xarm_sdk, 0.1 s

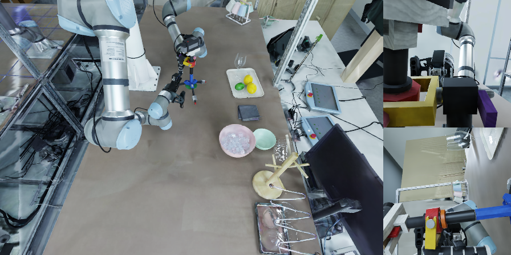R 317 -215 216, 34 94 -1, -12 4 -99, 36. L 314 -105 211, -33 -93 -19, -94 31 12, 27. Camera 439 -1150 1009, -3 58 -82, 100 6 0
right.set_servo_cartesian([316.9, -215.0, 216.2, -90.3, 7.2, -20.1])
right.set_gripper_position(349)
left.set_servo_cartesian([314.2, -104.8, 211.2, 147.2, -77.2, -75.8])
left.set_gripper_position(258)

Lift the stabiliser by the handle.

right.set_servo_cartesian([317.9, -213.7, 214.4, -90.6, 7.2, -20.2])
right.set_gripper_position(351)
left.set_servo_cartesian([315.2, -104.5, 214.4, 147.8, -77.5, -76.4])
left.set_gripper_position(0)
